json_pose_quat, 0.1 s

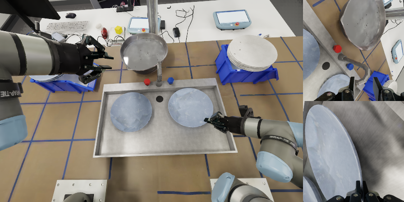R 386 -268 57, 36 60 -72, -55 -49 -68, 5. L 514 147 380, 53 -47 -71, 61 -38 70, 31. Camera 227 -10 687, 41 4 -91, -2 -100 -6
{"right": {"position": [0.386, -0.268, 0.057], "rotation": [0.371, -0.860, 0.345, -0.062], "gripper": 0.005}, "left": {"position": [0.514, 0.147, 0.380], "rotation": [0.355, 0.819, 0.430, 0.134], "gripper": 0.031}}

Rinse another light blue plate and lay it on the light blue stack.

{"right": {"position": [0.387, -0.269, 0.080], "rotation": [0.396, -0.851, 0.337, -0.075], "gripper": 0.000}}
